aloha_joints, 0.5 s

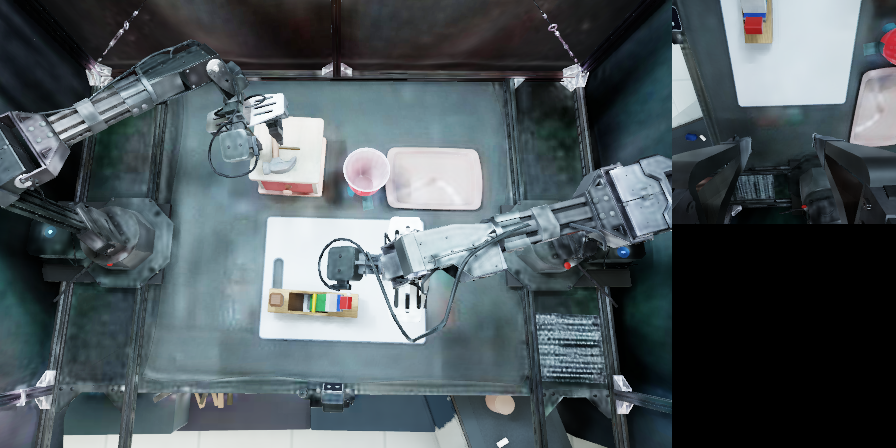R joints 15 5 -14 1 105 20, -97 -127 263, 0 -13 -99, 100 -5 0, 51. L joints 38 0 12 -21 75 126, 172 128 181, -25 -27 -93, 14 -96 24, 36. Camera -176 -12 974, 23 1 -97, 1 -100 -1
[0.666, -0.002, 0.205, -0.370, 1.312, 2.196, 0.59, 0.262, 0.090, -0.241, 0.020, 1.824, 0.343, 0.83]

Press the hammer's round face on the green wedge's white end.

[0.665, 0.139, 0.043, -0.316, 1.482, 2.167, 0.60, 0.257, 0.091, -0.242, 0.021, 1.826, 0.344, 0.85]
